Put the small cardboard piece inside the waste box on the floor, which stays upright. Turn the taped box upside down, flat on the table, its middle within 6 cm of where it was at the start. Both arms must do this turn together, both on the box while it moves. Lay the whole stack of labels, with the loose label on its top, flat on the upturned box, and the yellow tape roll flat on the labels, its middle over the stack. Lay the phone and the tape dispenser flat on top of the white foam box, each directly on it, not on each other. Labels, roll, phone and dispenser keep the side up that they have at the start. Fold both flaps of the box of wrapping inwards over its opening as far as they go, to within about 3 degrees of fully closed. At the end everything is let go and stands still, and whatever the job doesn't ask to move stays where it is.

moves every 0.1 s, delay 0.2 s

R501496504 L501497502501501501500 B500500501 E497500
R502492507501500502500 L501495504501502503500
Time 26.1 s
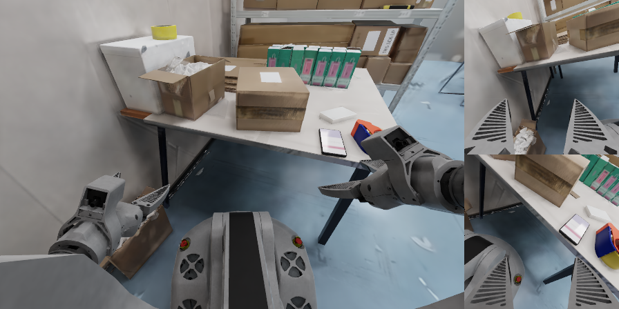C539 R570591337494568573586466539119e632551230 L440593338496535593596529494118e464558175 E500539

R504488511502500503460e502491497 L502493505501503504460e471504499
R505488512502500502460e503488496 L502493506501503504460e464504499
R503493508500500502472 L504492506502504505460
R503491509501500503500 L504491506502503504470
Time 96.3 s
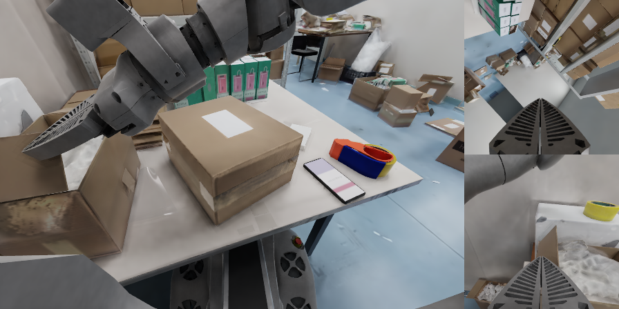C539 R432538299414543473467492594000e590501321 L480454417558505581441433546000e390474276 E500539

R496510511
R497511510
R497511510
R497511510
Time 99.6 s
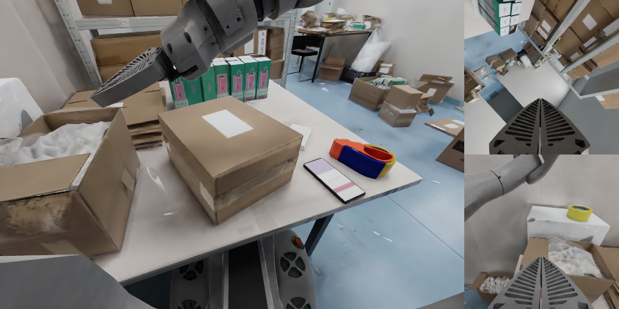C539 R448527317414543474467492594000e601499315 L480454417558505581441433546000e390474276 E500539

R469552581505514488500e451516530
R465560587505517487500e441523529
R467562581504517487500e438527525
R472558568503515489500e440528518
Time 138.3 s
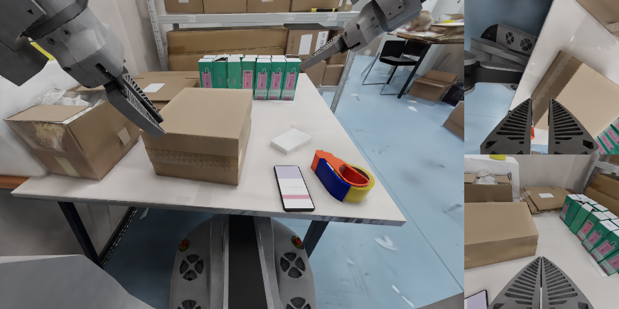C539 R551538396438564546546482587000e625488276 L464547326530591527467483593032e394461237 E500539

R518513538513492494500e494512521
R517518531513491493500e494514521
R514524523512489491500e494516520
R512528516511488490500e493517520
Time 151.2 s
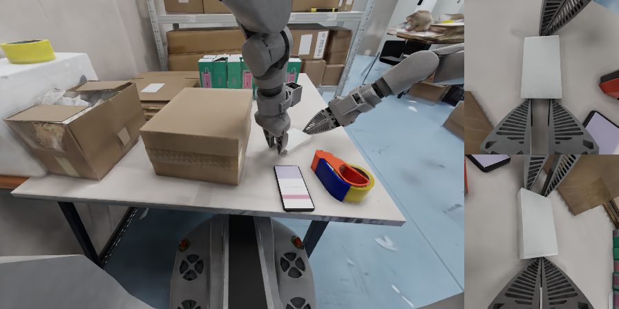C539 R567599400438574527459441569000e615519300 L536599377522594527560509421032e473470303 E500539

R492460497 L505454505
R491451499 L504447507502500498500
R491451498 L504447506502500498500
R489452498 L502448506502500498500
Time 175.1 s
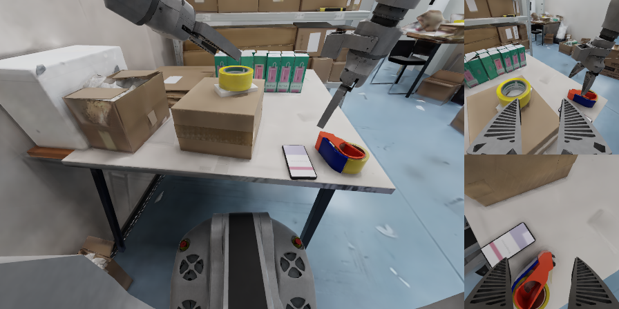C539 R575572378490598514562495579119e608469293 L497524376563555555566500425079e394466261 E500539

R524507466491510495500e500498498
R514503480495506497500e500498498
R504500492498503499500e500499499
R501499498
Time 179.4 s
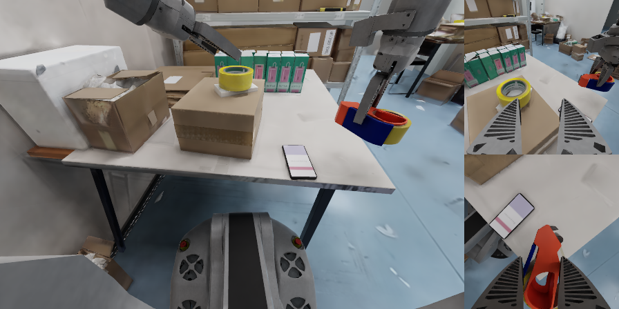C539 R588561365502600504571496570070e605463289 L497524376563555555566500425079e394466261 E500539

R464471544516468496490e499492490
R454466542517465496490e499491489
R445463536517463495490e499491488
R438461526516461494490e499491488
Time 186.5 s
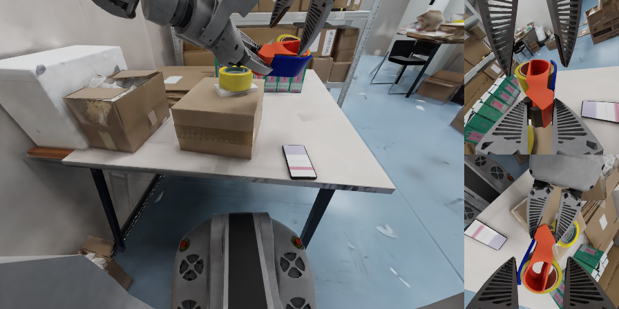C539 R534518381481586548444451567094e603453274 L523531384565547560533553422048e406461279 E500539

R500474498501499501509
R499487499500499500505e495495497
R498494500e495495497
hold
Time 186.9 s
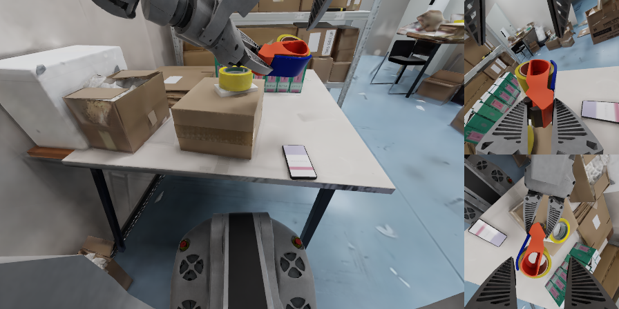C539 R534504379480585548445450566101e602451272 L523531384565547560533553422048e406461279 E500539

hold
hold
hold
L498498505500498500490e501500500
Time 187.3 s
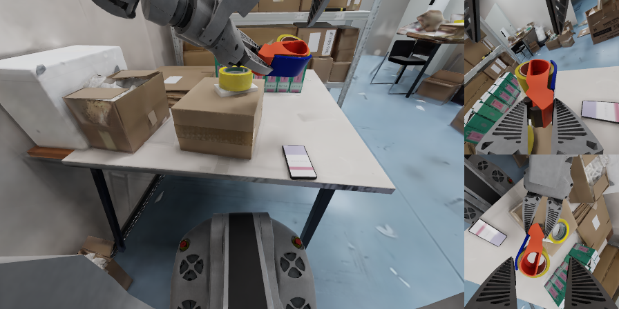C539 R534503379480586548444450566101e601450272 L523531384565547560533553422048e406461279 E500539

L490493519501495499490e501501502
L478486538501490497490e501502504
L464480556500485495490e501504506
L451475569500481493490e501505509
L436473578500477492490e501507510
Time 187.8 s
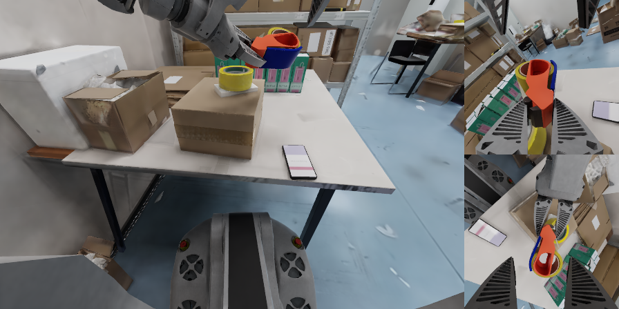C539 R534503379480586548444450566101e601450272 L518528391562545565539554425048e406462280 E500539

L421473581500474491490e501508512
L407475580499471490490e501509513
L395478575498470489490e501510513
L385484566498469489490e501511514
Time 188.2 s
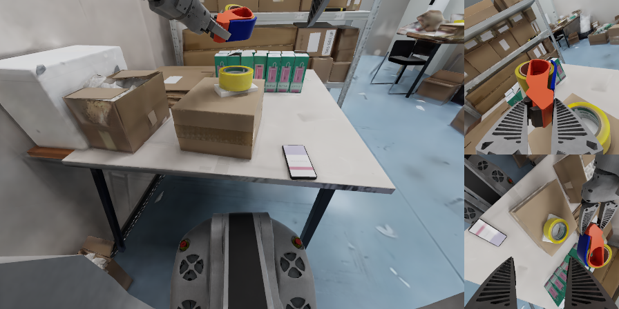C539 R534503379480586548444450566101e601450272 L489515424540538583569547445048e407464284 E500539

L378492555497469488490e501512514
L376500542496469487490e501512514
L376506529495470487490e501512513
L382513516495472488490e501512513
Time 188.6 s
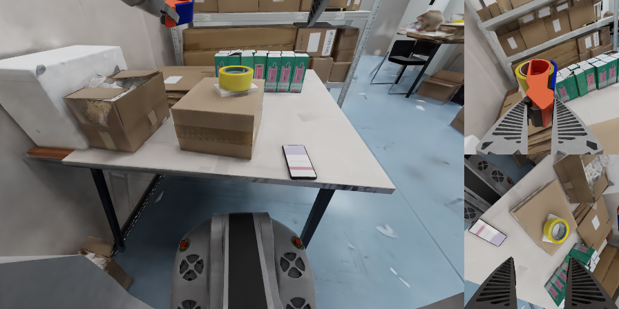C539 R534503379480586548444450566101e601450272 L442508448508536593592532480048e407468289 E500539

L390519504495474488490e500512511
L401523495495476489490e500511510
L414524489495478489490e501510510
L429524486495482490490e501509509
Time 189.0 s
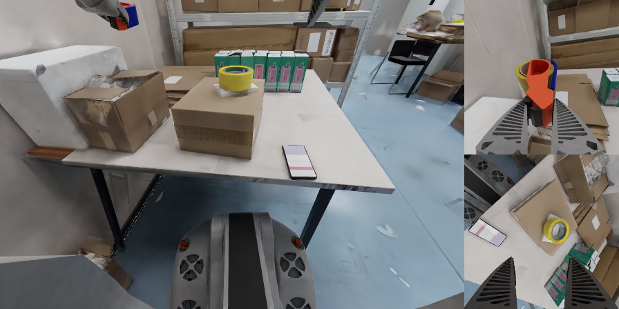C539 R534503379480586548444450566101e601450272 L396512453479542588598516516048e407473293 E500539

L445522486496486492490e501508507
L461518488497490494490e500506505
L479511493498494497490e500504503
L492506497e500502501
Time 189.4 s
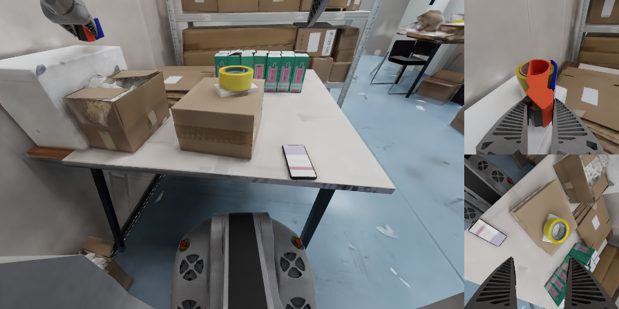C539 R534503379480586548444450566101e601450272 L370519448466549580593506536048e407476296 E500539

L500503500
L502501500
L502501500
L502502500
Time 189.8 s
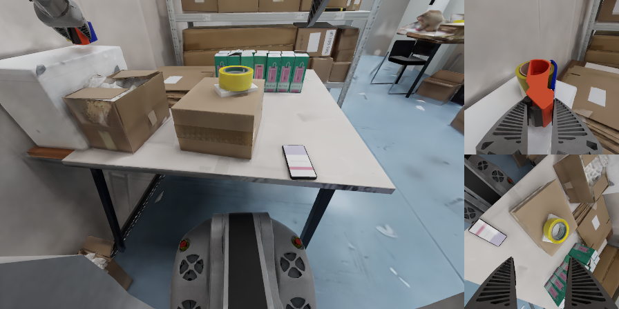C539 R534503379480586548444450566101e601450272 L365521446463551577591504541048e407477296 E500539

L502502500
L502501500
hold
L501508501e496503499
L501520501e491509498
L499523500e490510497
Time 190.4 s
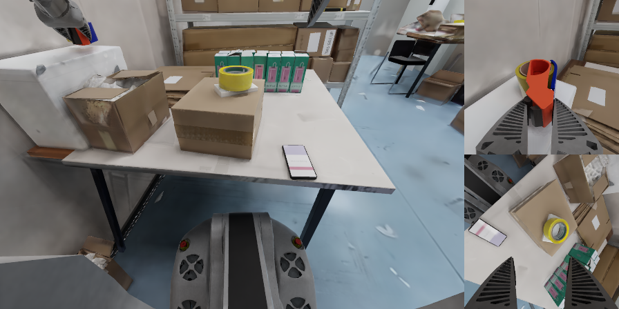C539 R534503379480586548444450566101e601450272 L365522446463552577591504541048e406477296 E500539

L498514499e493506498
L498503500
L498502500
L498502500
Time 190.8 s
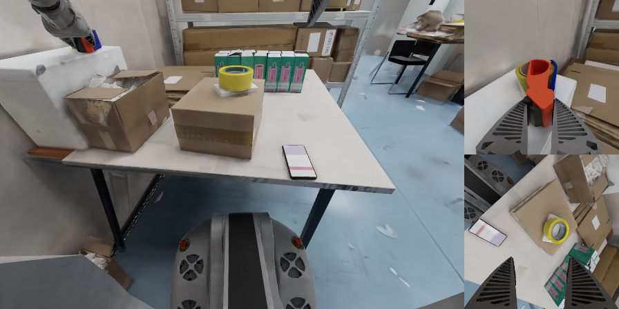C539 R534503379480586548444450566101e601450272 L366528446463552577591504541048e404480296 E500539

L498502500
L498502499
L498502499
L498502499
L498502500
L499502500500500500533
L499502499500500500533
L499502499500500500531
L499500500500500500507
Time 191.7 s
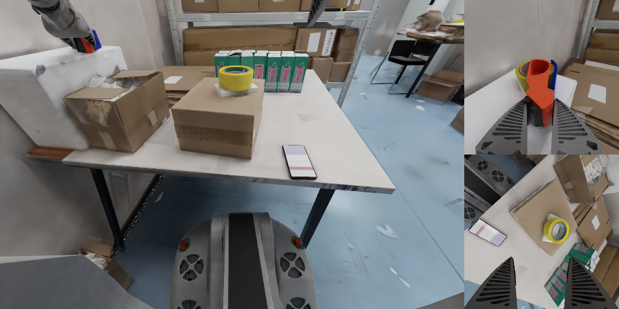C539 R534503379480586548444450566101e601450272 L365528446463552577591503541061e404480296 E500539

hold
hold
hold
L502490495
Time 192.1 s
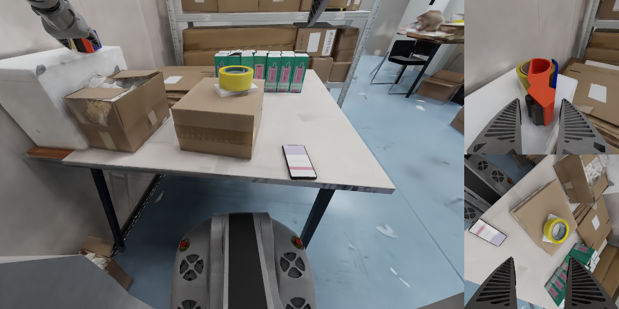C539 R534503379480586548444450566101e601450272 L365528446463552577591503541078e404480295 E500539

L504479490
L509461482
L512451476
L510453482501500500523
L506461489501500500523
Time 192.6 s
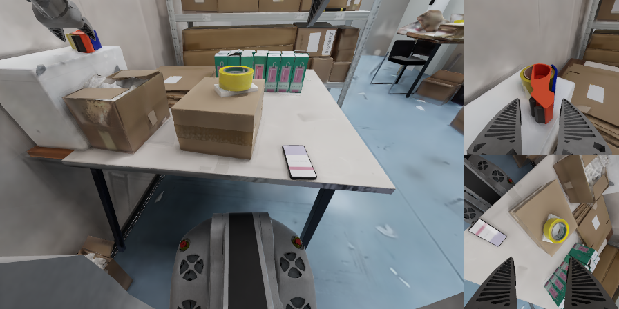C539 R534503379480586548444450566101e601450272 L367519441463552577591504541078e403477292 E500539

L504478495500500500514
L502490498
L501498500
hold
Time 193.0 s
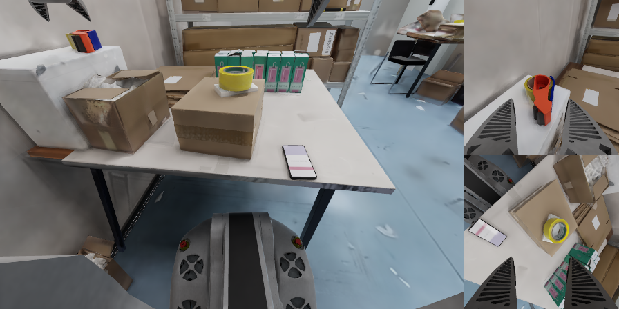C539 R534503379480586548444450566101e601450272 L369507437463551577591504541100e403472288 E500539

hold
hold
hold
hold
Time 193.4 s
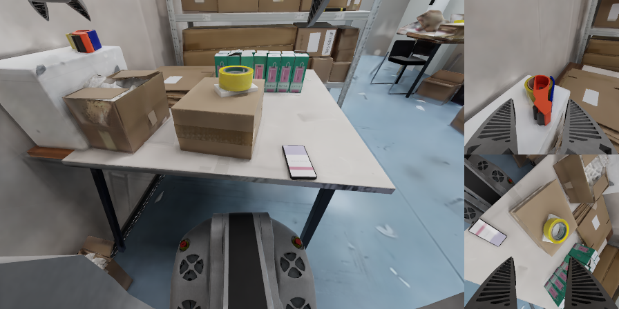C539 R534503379480586548444450566101e601450272 L369507437463552577591504541100e404472289 E500539

hold
R501505502500499499500e501501501
R502517507500495496500e501504509
R504537514498489492500e500510521
R505558516496484489500e500516532
R508576515493480487500e500521539
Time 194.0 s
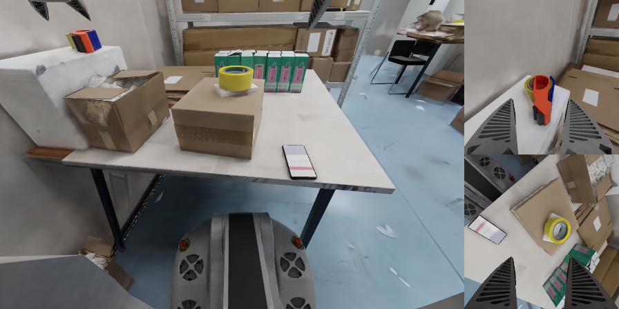C539 R535507380481586547439452563101e601451274 L369507437463552577591504541100e404471289 E500539

R510591506490477487500e500527543
R515602495487474486500e501532543
R519606481485473486500e501536542
R524604469483474487500e501537538
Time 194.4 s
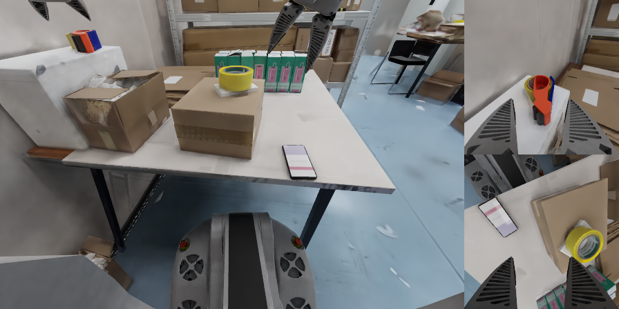C539 R538531385485592537418468548101e601458286 L369507437463552577591504541100e404471289 E500539

R526595461482476489500e500537533
R527580460483480492500e500533527
R523561464486485494500e500527519
R514537476491491496500e500517512
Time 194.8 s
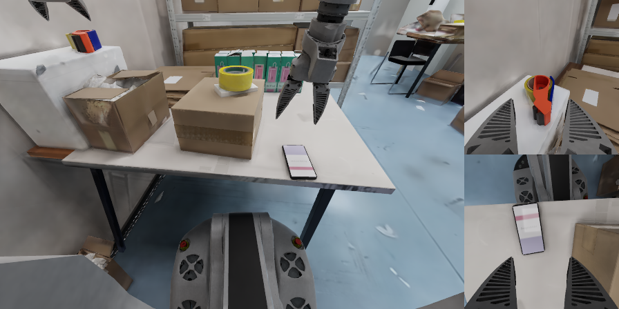C539 R549573374496599511401494515101e601472301 L369507437463552577591504541100e404471289 E500539

R505516489496496499500e500508506
R500505497
hold
hold
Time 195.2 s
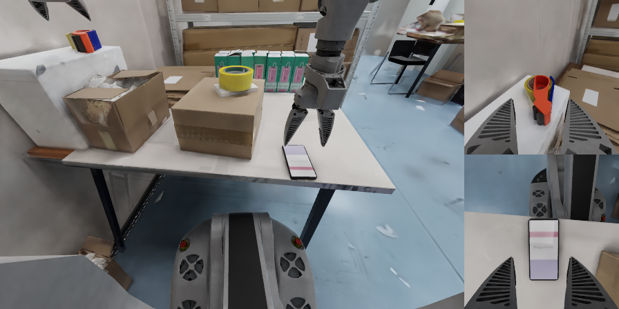C539 R554585366500600500400500505101e600478306 L369507437463552577591504541100e404471289 E500539

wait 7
R499515500e499506504
R497543500e500517510
R496550498e500520511
R497530496e500513507
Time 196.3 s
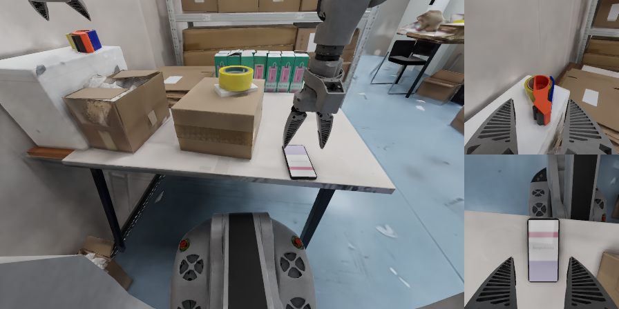C539 R554590367500600501400500504101e601480306 L369507437463552577591504541100e404471288 E500539

R498508498
hold
hold
hold
